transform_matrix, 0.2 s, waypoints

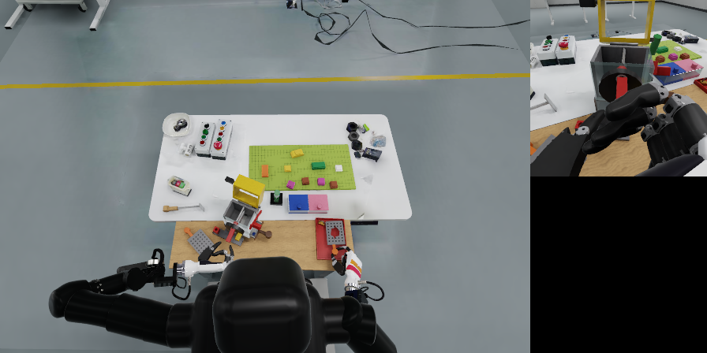R 243 -310 46, 70 62 -34, 69 -71 14, 23, tips -71 113 181, -80 166 200, -69 120 145, -87 120 134, -108 124 126. L 247 124 180, 85 -33 -42, -36 -93 1, 33, tips -1 139 171, 4 195 183, 17 143 132, 32 153 122, 53 161 116. Camera 17 -17 1193, 45 -1 -89, -1 -100 0
right matrix: 0.153 0.694 0.704 0.243 0.336 -0.706 0.624 -0.310 0.929 0.141 -0.341 0.046; gripper: 0.023; thumb: -0.071 0.113 0.181; index: -0.080 0.166 0.200; middle: -0.069 0.120 0.145; ring: -0.087 0.120 0.134; little: -0.108 0.124 0.126
left matrix: 0.396 -0.357 0.846 0.247 -0.143 -0.934 -0.327 0.124 0.907 0.008 -0.421 0.180; gripper: 0.033; thumb: -0.001 0.139 0.171; index: 0.004 0.195 0.183; middle: 0.017 0.143 0.132; ring: 0.032 0.153 0.122; little: 0.053 0.161 0.116

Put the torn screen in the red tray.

right matrix: 0.159 0.685 0.711 0.241 0.333 -0.715 0.615 -0.312 0.930 0.139 -0.342 0.032; gripper: 0.007; thumb: -0.071 0.112 0.181; index: -0.080 0.167 0.200
left matrix: 0.395 -0.358 0.846 0.247 -0.144 -0.934 -0.327 0.124 0.907 0.008 -0.420 0.180; gripper: 0.036
